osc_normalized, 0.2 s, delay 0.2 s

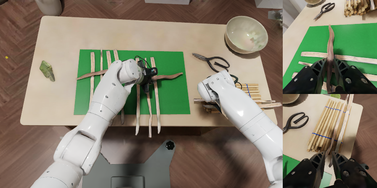R 456 -369 80, 17 -39 -91, -91 -41 0, 17. L 563 -95 36, 31 -52 -79, -94 -25 -21, 15. Camera 150 11 890, 36 -7 -93, 3 -100 8

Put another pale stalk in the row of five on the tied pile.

[-0.030, 0.212, -0.010, 0.000, -0.004, 0.312, 0.42, 0.000, 0.000, 0.000, 0.000, 0.000, 0.000, 1.00]
